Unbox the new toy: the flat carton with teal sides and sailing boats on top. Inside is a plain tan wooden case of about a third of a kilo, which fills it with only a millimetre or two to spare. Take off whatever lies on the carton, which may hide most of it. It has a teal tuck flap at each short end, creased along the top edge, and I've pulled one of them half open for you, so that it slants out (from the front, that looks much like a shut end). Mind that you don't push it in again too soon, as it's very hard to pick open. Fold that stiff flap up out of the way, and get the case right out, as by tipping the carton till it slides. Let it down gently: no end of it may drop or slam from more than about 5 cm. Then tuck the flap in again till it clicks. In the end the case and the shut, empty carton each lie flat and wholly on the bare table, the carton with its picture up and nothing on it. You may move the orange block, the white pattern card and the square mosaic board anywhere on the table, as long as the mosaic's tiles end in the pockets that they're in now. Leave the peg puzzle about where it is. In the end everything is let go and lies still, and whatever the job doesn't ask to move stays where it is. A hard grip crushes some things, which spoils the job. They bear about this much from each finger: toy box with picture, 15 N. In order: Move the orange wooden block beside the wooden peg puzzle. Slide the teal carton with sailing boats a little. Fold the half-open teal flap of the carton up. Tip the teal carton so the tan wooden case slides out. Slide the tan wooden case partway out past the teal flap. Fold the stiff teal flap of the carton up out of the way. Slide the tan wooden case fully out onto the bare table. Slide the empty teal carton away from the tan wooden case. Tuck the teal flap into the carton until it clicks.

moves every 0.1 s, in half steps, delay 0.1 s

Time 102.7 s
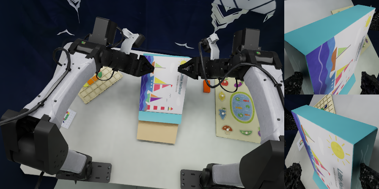C565 R538640339427559533568564535070 L508642342578561514557440444070

R450502549511484523500 L557488523503526465500
R448514533507486523500 L556500509500526466500
R446522517503486524500 L554508495496524466500
R444524507503486524500 L552510485496524466500
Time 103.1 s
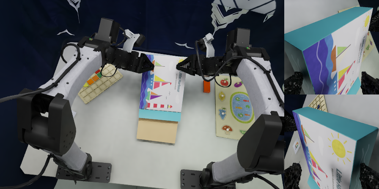C565 R539649345426560531568567531070 L508651348579561512557437446070

R444538491499486524500 L550526469490522467500
R443550481495486525500 L549536459486522468500
R445548477497488523500 L549534455486520468500
R446546475495488523500 L546534452484520468500
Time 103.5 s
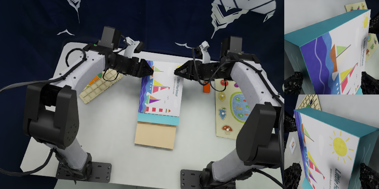C565 R539662343426562527567570523070 L508663347578562508557434452070

R448544473495490523500 L546532450482518468500
R449526481499490522500 L547514456486518468500
R451528478497492523500 L544516452484516468500
R454528476497492521500 L544518448482516470500
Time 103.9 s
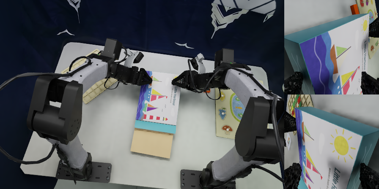C565 R538672339426563522567573515070 L508674343578562505558430459070

R455530478497492521500 L544520450482516470500
R455530482499492520500 L544522452482516470500
R457522494505492520500 L545512462488516471500
R458514502511492521500 L546504468494518471500
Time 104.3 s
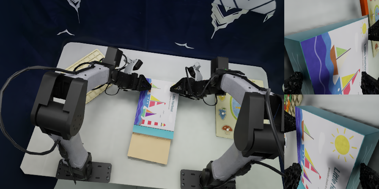C565 R537681334425564517566574508070 L507683340578562502559427465070

R463508507515492518500 L543500472496516472500
R467506506514492516500 L539500473497516474500
R483504510513494508500 L523500477495512480500
R500506514512498500500 L508504483496508488500
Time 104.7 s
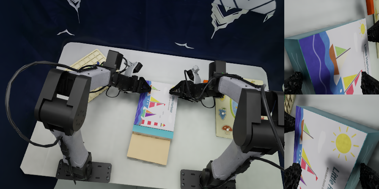C565 R538685335426564518566574508070 L507686341578562502559427465070

R520498514511498494500 L490498483503512492500
R538490513513498488500 L472492484509518495500
R540478501512494486492 L463482461519528493492
R541468487510492487492 L456472441526534495492
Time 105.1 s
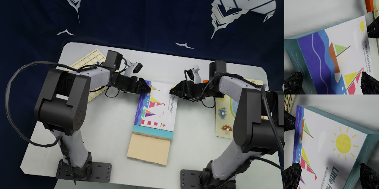C565 R539684335426565519567573512066 L505686340578562501557429458067

R528466468506492485484 L465464416531538492484
R517460457508490485487 L472458399533540492487
R511460464510492485493 L484462409529534490492
R509468459508492485487 L484468411527534490487
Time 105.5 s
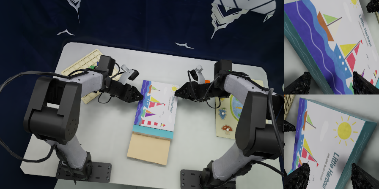C565 R541679331427567517569571516050 L500683329578563498549438439050

R507478449504492485492 L484472407527534490492
R507484449500494486494 L484474413523530491493
R507480449502494486486 L484470409525530491486
R505478449504494485492 L484470407527532488492
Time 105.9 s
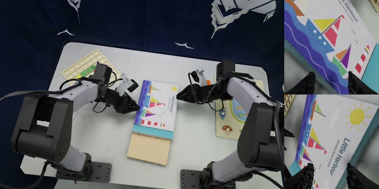C565 R541675326429569515570569518033 L498681318577563495539448424033

R504482451502494486493 L484474413521528489493
R503482449502492486486 L484474409521530491485
R503482445502492486492 L483474405523530491492
R503486447502492486494 L484478409519528491493
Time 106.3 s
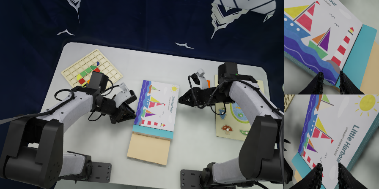C565 R541672320431571513572567521018 L495678306577564494527460412018

R501484443502492486488 L485480405521530491488
R496486442502490486492 L487482401521532491492
R497492448502492488500 L490486409515528492500
R482502442502492486494 L507494412519530493494
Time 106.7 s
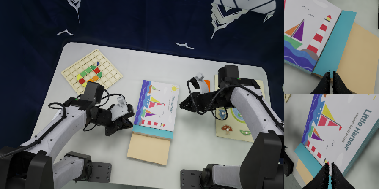C565 R539668313432573511573564524010 L493675295577564494514474405009

R467512434502492486492 L523506414521534493492
R452522430502492484500 L538520420523536493500
R452524446504498485500 L543524446526530495500
R460526469506502487500 L543524474524520495500
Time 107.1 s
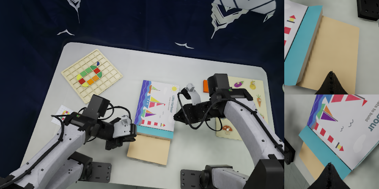C565 R530670299434575501572563529000 L498678281576563484492485401000

R479520495511508489500 L529514494518508496500
R484516504513510490500 L527510503516502496500
R487514508515510490500 L524508501516502496500
R482512504515506492500 L524510495514506496500
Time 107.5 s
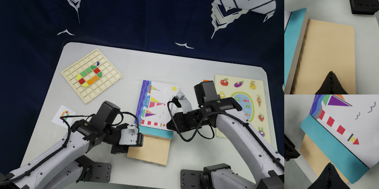C565 R525673294437577499574561529000 L503680279575564484485493401000

R487510508515506492500 L520508497512504496500
R489510511515508494500 L516506502510502497500
R494508513515508494500 L514508498508500497500
R494508515516508496500 L512512496506500499500
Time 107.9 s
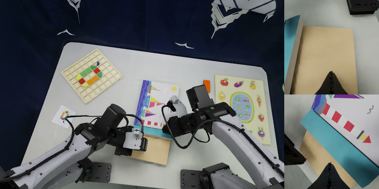C565 R522675291438579498575560530000 L506681278576564485481500402000

R494506517516508496500 L509512495504500499500
R492506515516506496500 L510510497506500499500
R494504517518506496500 L508508499
R499502520518508496500 L504508499
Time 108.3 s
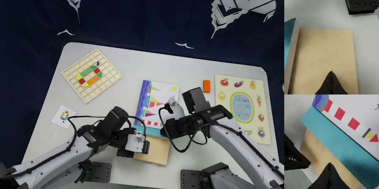C565 R520676290439579497575559530000 L508682277575564485478503402000

R503500524518508498500 L502506502
R505498526516508498500 L498506502
R505500524516506498500 L498506500
R505500524516506498500 L498506498
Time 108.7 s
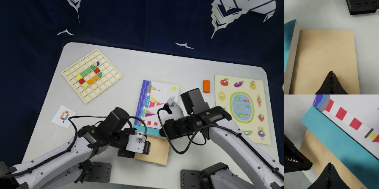C565 R520676290439579499576558530000 L508682277576564486479504402000

R505500522514506498500 L498504500
R502498518510504499500
R502498512506502499500
R501500506
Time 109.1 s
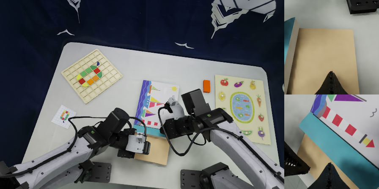C565 R520676292440580504577556531000 L508683277576564486480503402000

hold
hold
hold
hold
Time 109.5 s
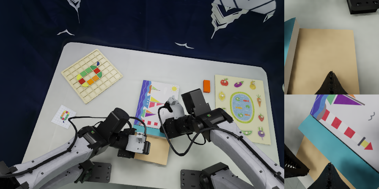C565 R520676293440580505577556532000 L508683277576564486480503402000

R482508498 L482506502
R467516498 L469510508
R468516500 L466510504
R474522503 L467508492498510500500
R483524506 L471508482496514499500
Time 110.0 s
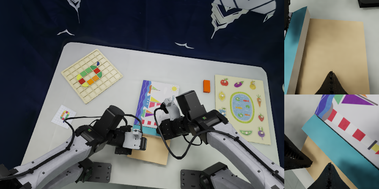C565 R516677292440579505576556533000 L504684281575565491485505401000

R484526504 L473508481496514499500
R486522504 L479506481496512497500
R486520504 L485506478496512497500
R486520502 L487510480493512495500
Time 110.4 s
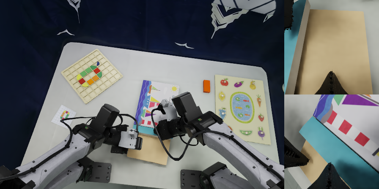C565 R514680292440579505576556532000 L500686282574566491483505402000

R488522498 L489512479493510495500
R488522498 L491512481493510495500
R492516499 L497504480495510495500
R494512501 L498504482496508497500
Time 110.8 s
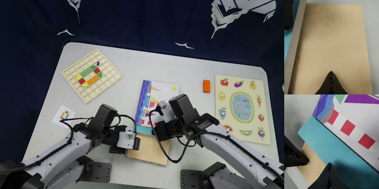C565 R512682292440579505576556532000 L499688282575565489482504402000

R496508503 L496502484498506498500
R498510500 L496504482496506499500
R498510500 L496504482496506499500
R498510498 L496504482496506499500
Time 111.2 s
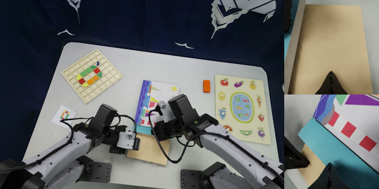C565 R512682292439579506576556532000 L499688281575565488481505402000

R500508498 L496504484496504499500
R500504500 L496502488
L495502493
L495502495
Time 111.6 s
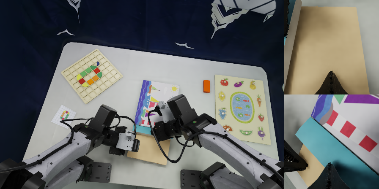C565 R512683292440580505577556532000 L499688280576563487479505402000

L495502495
L497502496
L497502496
hold
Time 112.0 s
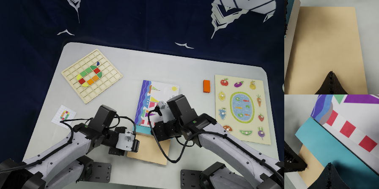C565 R512683292440580505577556532000 L499688280576563486479504402000

hold
hold
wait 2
R500506498
R500512498
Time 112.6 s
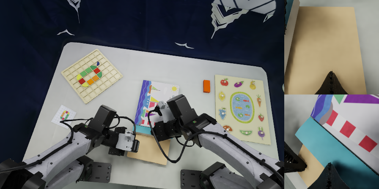C565 R512683292440580505577556532000 L499688280576563486478504402000

R500516498
R500520498
R500516500
R500510502
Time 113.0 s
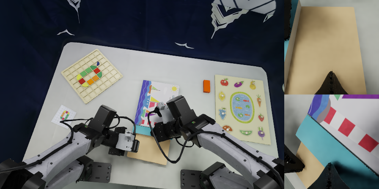C565 R512685291440580504576556531000 L499688280576563486478504402000

R500504502
hold
hold
hold
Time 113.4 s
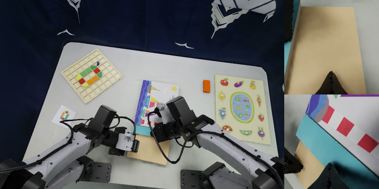C565 R512686291440580504576556531000 L499688280576563486478504402000

hold
hold
hold
hold
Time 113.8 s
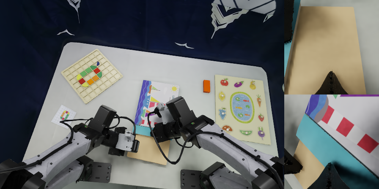C565 R512686291440580504577556531000 L499688280576563486478504402000

R492492487504502503500 L496506501499498504500
R484484472507502505500 L492512499499498506500
R485488462507502505500 L490514499497498508500
R485494460503502506500 L490516497497498508500
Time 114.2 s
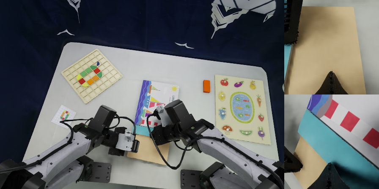C565 R510686287440580506576555534000 L499688280576563486478504402000

R491502481501504506500 L490516497497498508500
R496508497501504504500 L490514497499498508500
R497500523503504506500 L490514497499498508500
R499496538505504505500 L490514497499498508500
